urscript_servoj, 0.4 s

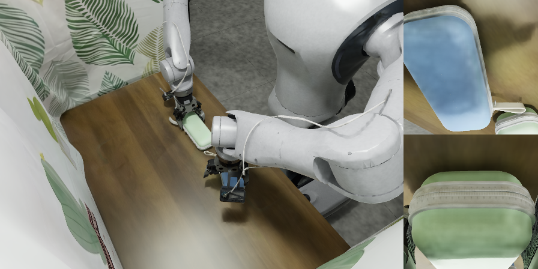R joints -5 -37 -31 -105 139 24 -36, 303 -182 17, -2 26 -97, -100 -4 1, 83. L joints -9 -65 35 -102 -141 34 45, 330 105 73, 1 1 -100, 83 -55 0, 120. Camera 587 410 873, -28 -50 -82, -87 50 -1
servoj([-0.0795, -0.6397, -0.5331, -1.8295, 2.4209, 0.4130, -0.6260]) # right
rq_move(80) # right
servoj([-0.1484, -1.1425, 0.6098, -1.7745, -2.4621, 0.5952, 0.7876]) # left
rq_move(2) # left

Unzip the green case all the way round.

servoj([-0.0809, -0.6414, -0.5344, -1.8308, 2.4168, 0.4083, -0.6246]) # right
rq_move(127) # right
servoj([-0.1385, -1.1158, 0.6107, -1.8339, -2.5349, 0.4897, 0.8559]) # left
rq_move(0) # left
